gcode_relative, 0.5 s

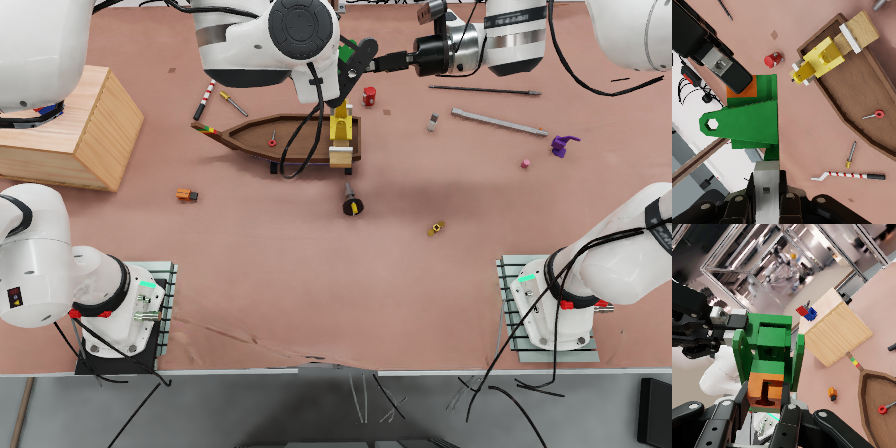R 377 -53 376, -10 99 -11, 65 -1 -76, 29. L 373 38 431, 65 -1 -76, -61 59 -53, 20. Camera -225 8 1027, 37 -1 -93, -2 -100 0

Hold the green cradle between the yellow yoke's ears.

T1 G91 G1 X-0.5 Y0.7 Z0.1 A0.0 B0.0 C0.5 S0.4
T2 G91 G1 X-7.1 Y0.7 Z8.6 A0.0 B0.0 C0.0 S34.0
